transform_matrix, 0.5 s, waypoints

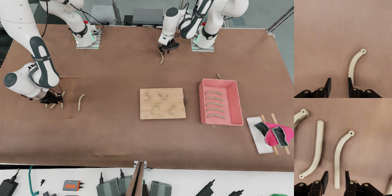R 580 -615 41, 0 0 -100, -32 95 0, 35. L 144 177 52, 3 3 -100, 24 -97 -2, 35. Camera 839 27 932, -32 0 -95, -1 100 0
right matrix: -0.949 -0.316 0.004 0.580 -0.316 0.949 -0.003 -0.615 -0.003 -0.004 -1.000 0.041; gripper: 0.035
left matrix: 0.971 0.238 0.026 0.144 0.237 -0.971 0.029 0.177 0.032 -0.022 -0.999 0.052; gripper: 0.035

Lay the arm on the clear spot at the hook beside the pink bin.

right matrix: -0.949 -0.316 0.003 0.580 -0.316 0.949 -0.004 -0.616 -0.002 -0.005 -1.000 0.041
left matrix: 0.968 0.250 -0.001 0.139 0.250 -0.968 0.005 0.157 0.000 -0.005 -1.000 0.041; gripper: 0.036
